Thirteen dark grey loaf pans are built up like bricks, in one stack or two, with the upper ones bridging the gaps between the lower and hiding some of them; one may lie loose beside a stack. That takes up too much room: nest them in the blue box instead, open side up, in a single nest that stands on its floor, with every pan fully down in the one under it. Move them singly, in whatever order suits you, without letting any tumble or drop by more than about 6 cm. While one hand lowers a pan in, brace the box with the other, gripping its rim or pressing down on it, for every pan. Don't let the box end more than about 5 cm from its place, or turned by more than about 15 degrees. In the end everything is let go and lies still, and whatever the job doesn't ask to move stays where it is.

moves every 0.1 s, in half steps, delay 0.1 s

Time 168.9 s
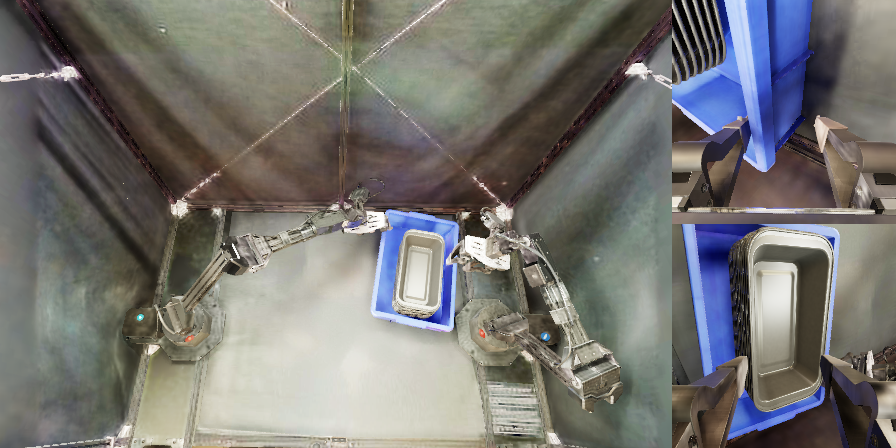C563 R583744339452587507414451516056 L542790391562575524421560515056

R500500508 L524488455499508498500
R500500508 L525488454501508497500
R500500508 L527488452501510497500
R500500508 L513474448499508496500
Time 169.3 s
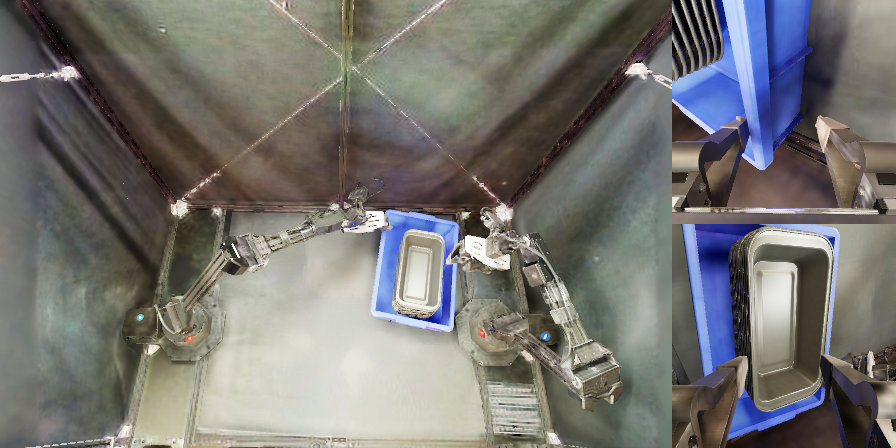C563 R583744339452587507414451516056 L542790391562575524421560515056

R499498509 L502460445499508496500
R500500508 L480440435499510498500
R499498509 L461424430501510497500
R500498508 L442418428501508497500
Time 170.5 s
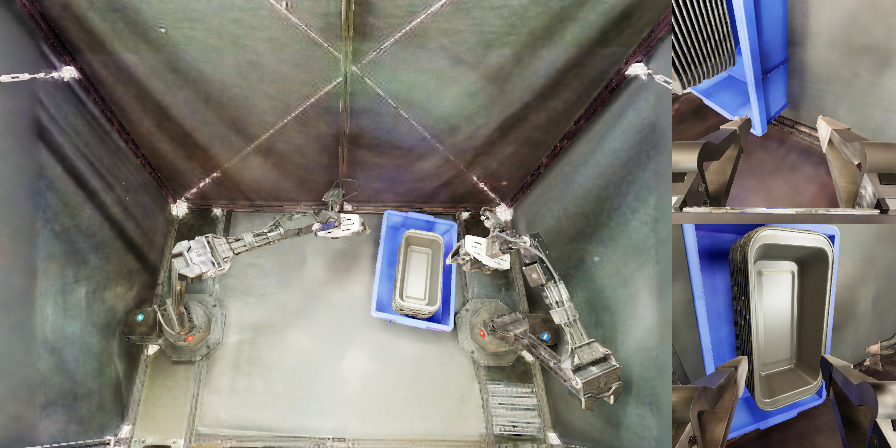C563 R583744339452587507414451516056 L521775380562575523422560515058

R500500506 L512486465501506497500
R499498504 L514486464501506497500
R499500504 L513488462499508498500
R499500504 L513488462499508498500
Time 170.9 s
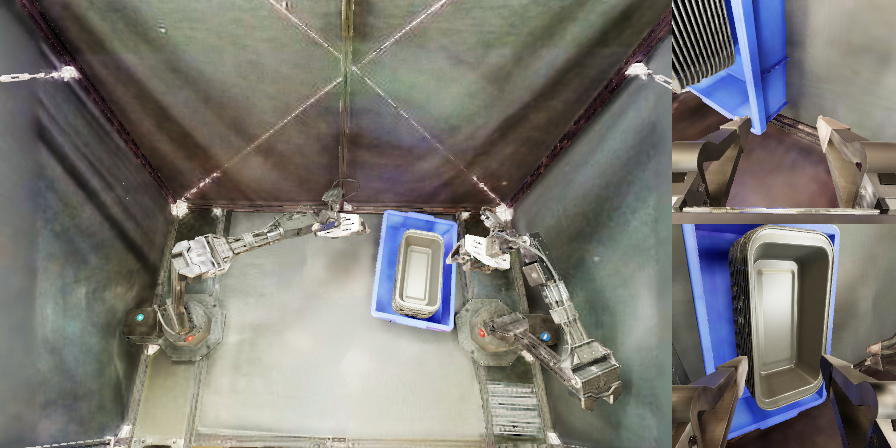C563 R583744340452587507414451516056 L521775380562575524421560516058

R499500504 L515486462499508496500
R498498507 L513488462499508498500
R499500504 L513486462499508498500
R500498506 L512488465499508498500
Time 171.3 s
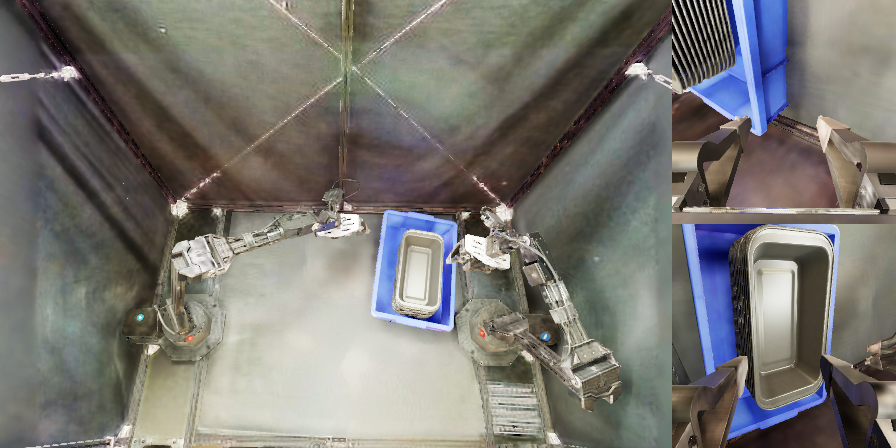C563 R583744340452587507414451516056 L521775380562575523422560515058

R499500504 L514486464501508497500
R499500504 L514488464501506497500
R499500504 L514488464499506498500
R500498506 L513490462499508498500
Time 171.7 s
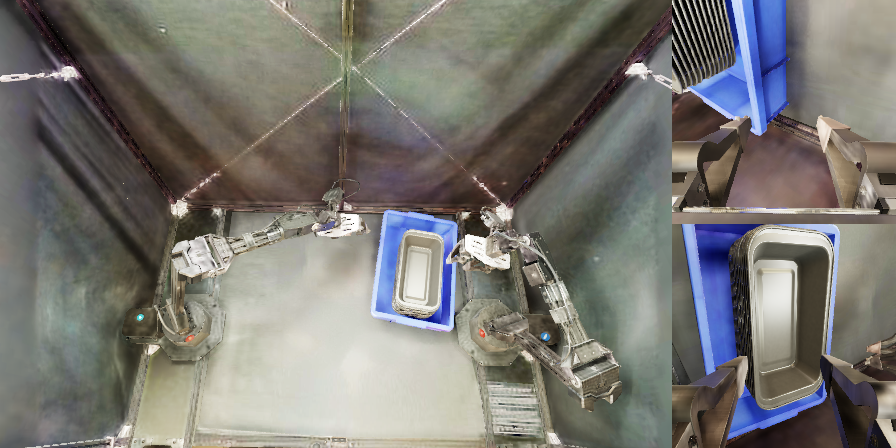C563 R583744340452587507414451516056 L521775380562575524422560516058

R499498504 L514488464499508498500
R499500504 L514486464499508498500
R499498504 L514488464499508498500
L514486464501506497500
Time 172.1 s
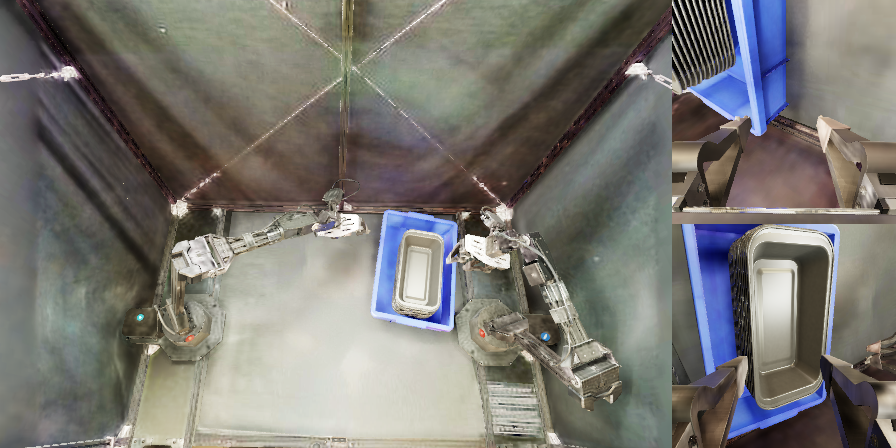C563 R583744340452587507414451516056 L521775380562575523422560515058

R499500504 L514488464501506497500
R499500504 L516486464499506498500
L515486462499508496500
L515486462499508496500
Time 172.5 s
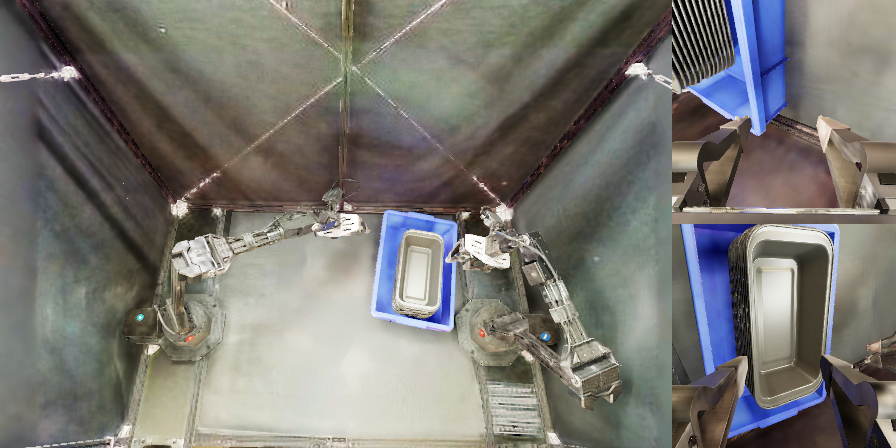C563 R583744340452587508414451517056 L521775380562575523421560515058

done
